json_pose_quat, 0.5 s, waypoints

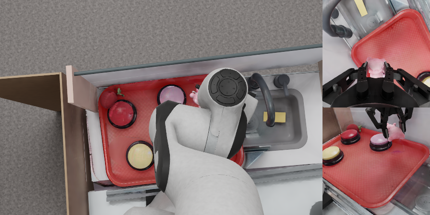R 300 -105 168, 2 -4 -100, -87 49 -4, 39. Camera 208 23 1112, 9 1 -100, -4 -100 -1
{"arm": {"position": [0.300, -0.105, 0.168], "rotation": [0.000, 0.505, -0.863, 0.021], "gripper": 0.039}}

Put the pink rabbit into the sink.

{"arm": {"position": [0.216, -0.221, 0.218], "rotation": [-0.011, 0.655, -0.754, -0.049], "gripper": 0.000}}
